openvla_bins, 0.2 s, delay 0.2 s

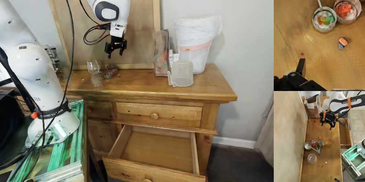R -142 -223 864, -21 68 70, 71 -38 59, 87. Camera 349, -11 -88 -46

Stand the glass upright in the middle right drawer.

100 121 153 128 127 128 255
